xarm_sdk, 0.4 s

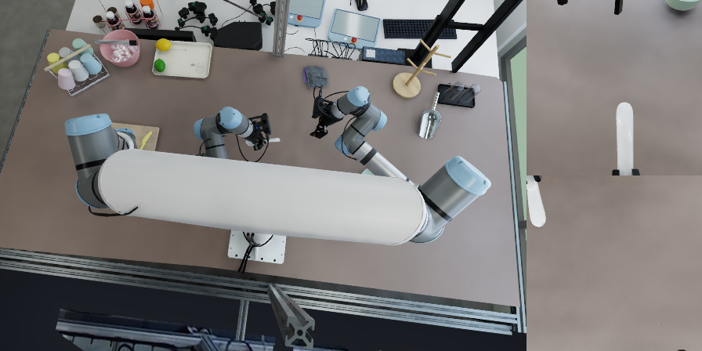R 468 -190 221, -3 46 -89, 100 -4 -6, 87. L 363 24 252, 10 -41 -91, -97 -24 0, 13. Camera -177 -19 1624, 27 2 -96, 11 -99 1
right.set_servo_cartesian([468.5, -190.2, 221.1, -176.4, -27.0, 85.9])
right.set_gripper_position(848)
left.set_servo_cartesian([363.0, 23.6, 251.6, 179.8, -25.1, -75.8])
left.set_gripper_position(128)

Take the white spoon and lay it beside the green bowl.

right.set_servo_cartesian([382.3, -42.9, 259.7, -179.5, -37.4, 103.7])
left.set_servo_cartesian([363.0, 23.5, 251.7, 179.8, -25.1, -75.9])
left.set_gripper_position(0)
